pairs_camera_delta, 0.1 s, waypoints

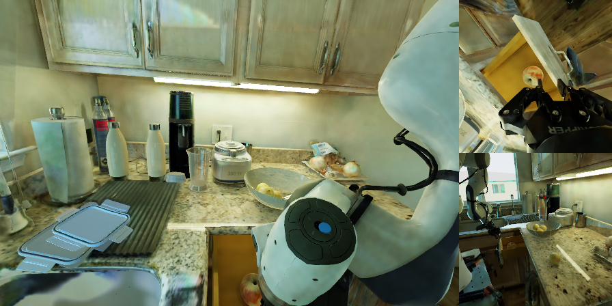R 90 335 416, -1 75 66, -52 56 -64, 34. Camera 427, 7 -95 -31

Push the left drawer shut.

position x=+8 y=+22 z=-56 rotation rx=+16.1 ry=-7.7 rz=-8.8 grip=+1
